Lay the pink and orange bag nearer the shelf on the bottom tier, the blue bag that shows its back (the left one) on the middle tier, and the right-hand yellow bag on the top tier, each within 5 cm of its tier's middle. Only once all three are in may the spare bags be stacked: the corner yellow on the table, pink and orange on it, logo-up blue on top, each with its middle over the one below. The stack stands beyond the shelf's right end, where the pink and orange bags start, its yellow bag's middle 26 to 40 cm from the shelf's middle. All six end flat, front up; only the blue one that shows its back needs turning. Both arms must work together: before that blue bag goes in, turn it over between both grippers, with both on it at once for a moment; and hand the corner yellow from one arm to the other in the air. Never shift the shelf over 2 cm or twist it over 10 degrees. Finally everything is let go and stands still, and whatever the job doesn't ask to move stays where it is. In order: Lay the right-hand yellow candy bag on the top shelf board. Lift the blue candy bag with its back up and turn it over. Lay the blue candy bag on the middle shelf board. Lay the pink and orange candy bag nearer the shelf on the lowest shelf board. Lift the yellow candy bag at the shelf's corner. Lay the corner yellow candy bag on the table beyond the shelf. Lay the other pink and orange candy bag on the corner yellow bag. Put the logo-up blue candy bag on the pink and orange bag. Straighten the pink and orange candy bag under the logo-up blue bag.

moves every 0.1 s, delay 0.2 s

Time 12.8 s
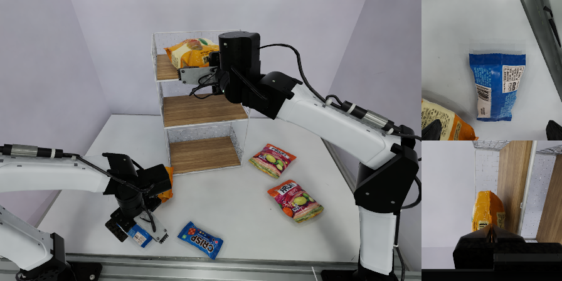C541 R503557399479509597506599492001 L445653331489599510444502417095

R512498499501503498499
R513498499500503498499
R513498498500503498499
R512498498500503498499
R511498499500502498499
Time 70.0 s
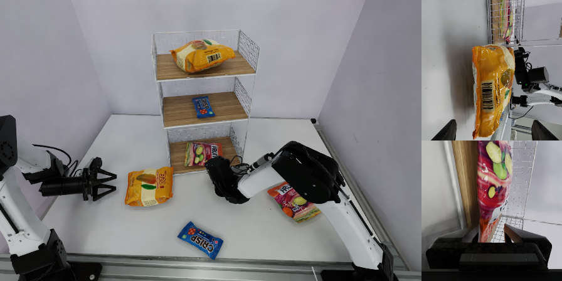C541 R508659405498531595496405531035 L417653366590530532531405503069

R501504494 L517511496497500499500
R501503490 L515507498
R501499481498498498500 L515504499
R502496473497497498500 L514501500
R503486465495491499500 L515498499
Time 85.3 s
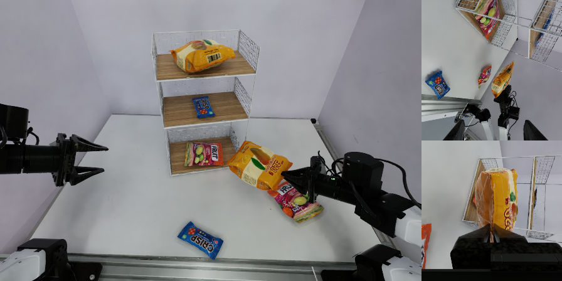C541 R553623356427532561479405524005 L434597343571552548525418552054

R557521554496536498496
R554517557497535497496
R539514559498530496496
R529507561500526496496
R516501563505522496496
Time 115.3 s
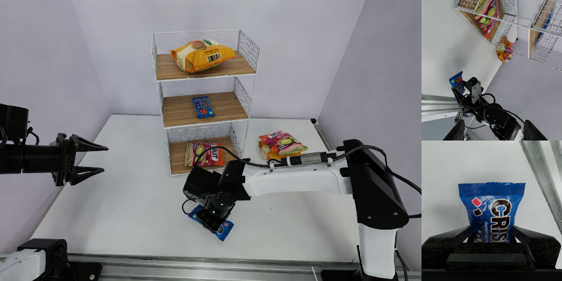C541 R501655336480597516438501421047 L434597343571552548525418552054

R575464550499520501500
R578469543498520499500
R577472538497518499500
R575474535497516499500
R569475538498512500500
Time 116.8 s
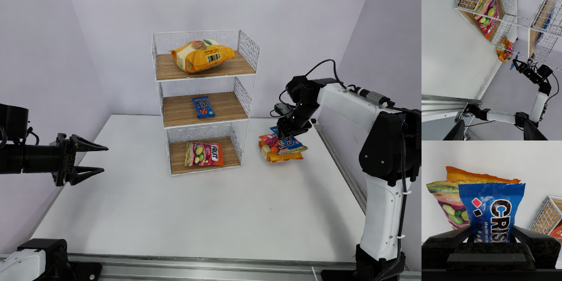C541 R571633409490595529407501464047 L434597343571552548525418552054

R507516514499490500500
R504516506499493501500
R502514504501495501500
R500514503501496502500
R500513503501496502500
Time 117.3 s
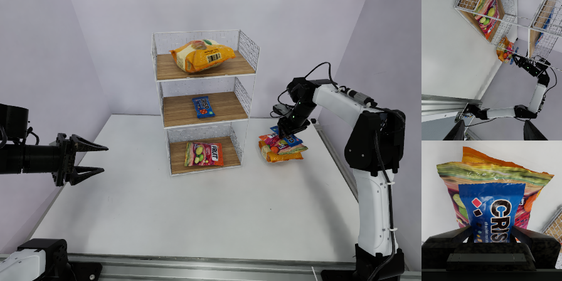C541 R574640417491596526410503456047 L434597343571552548525418552054

R500506504502497502500
R500505501501497502500
R501505500
R501504499
R501504499
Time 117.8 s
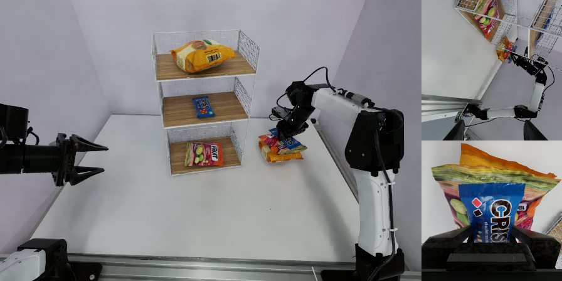C541 R574643417490596527411503455047 L434597343571552548525418552054

R501504498
R502504498
R502504498
R502503498
R501503498
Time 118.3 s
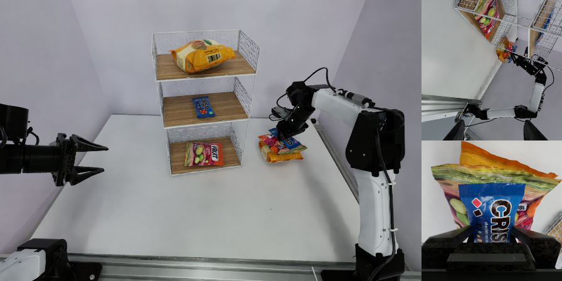C541 R574643418489595528411503454047 L434597343571552548525418552054

R501503497
R501503497
R501502498
R501502498
R501501498
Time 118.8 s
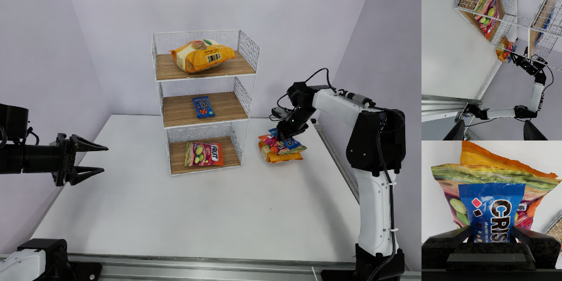C541 R574644418487595528412502453047 L434597343571552548525418552054

R501501498
R501501498
R501501498
hold
R501500499499500499534
R501501499499500499534
R501500499499501499524
R500499502
R500497504
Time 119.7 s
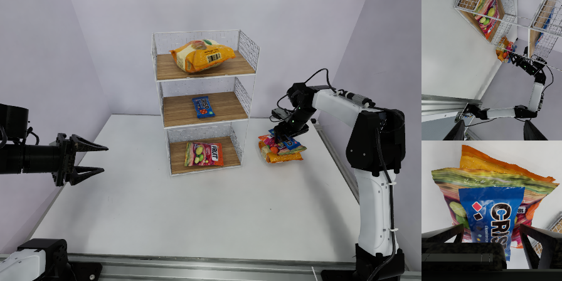C541 R574644416488596526412501453080 L434597343571552548525418552054

R499497505
R499493504
R499490504
R499481503
R499473503
R503462498503500501500
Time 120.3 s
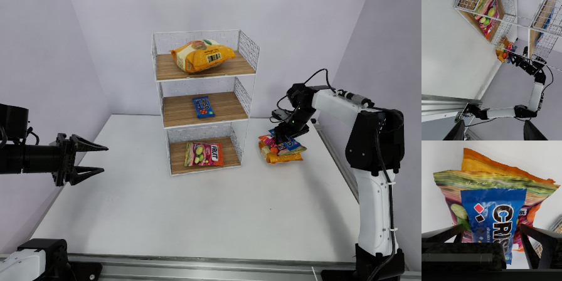C541 R575645416489596524412502453080 L434597343571552548525418552054

R508456492
R518455478
R527450468
R535448453504499501500
R538448441505498502500
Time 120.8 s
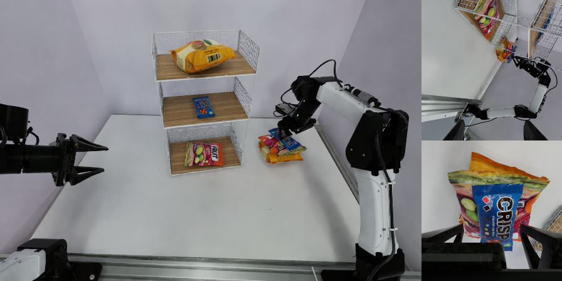C541 R578637414490597523411501454080 L434597343571552548525418552054

R533458440505497502500
R525469447506496502500
R513482463505495502500
R506490475504495502500
R500491490505496502500
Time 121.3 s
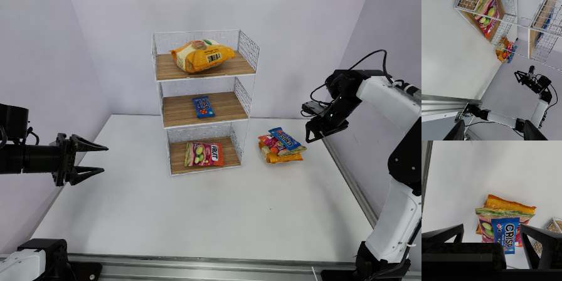C541 R594624393491597523410502457080 L434597343571552548525418552054

R497492497505497502500
R495490500506497502500
R495489501507498503500
R495488501507498503500
R495488501507498502500
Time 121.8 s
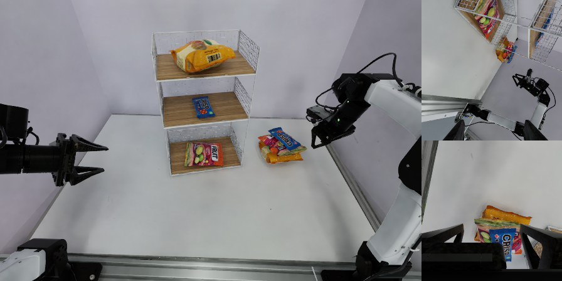C541 R595624389491597521411501455080 L434597343571552548525418552054

R496487502506498502500
R497491503505499501500
R498498502
R499502502
R500503501
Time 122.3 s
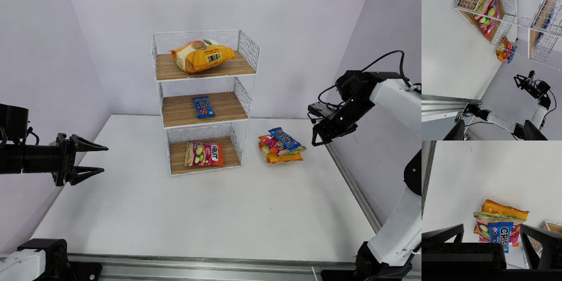C541 R594621389488596527411502454080 L434597343571552548525418552054

hold
hold
hold
hold
hold
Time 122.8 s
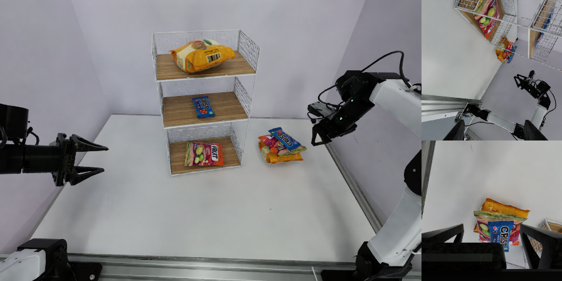C541 R594621389488595527411502454080 L434597343571552548525418552054

hold
hold
hold
hold
hold
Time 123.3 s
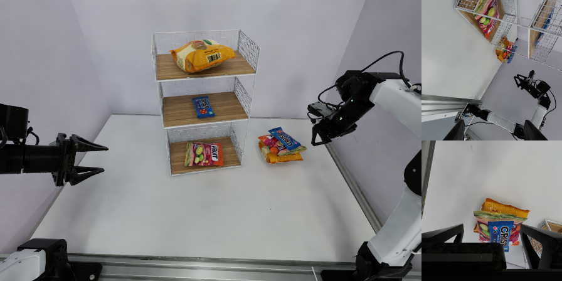C541 R594621389488595527411502454080 L434597343571552548525418552054

hold
hold
hold
hold
hold
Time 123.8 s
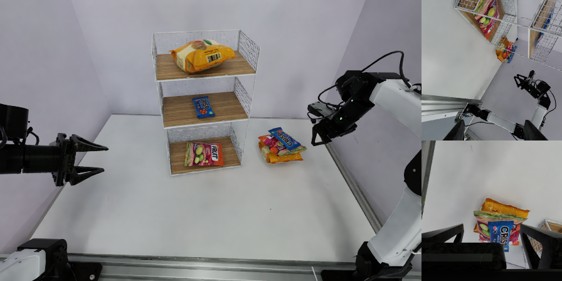C541 R594621389488595527411502454080 L434597343571552548525418552054

done
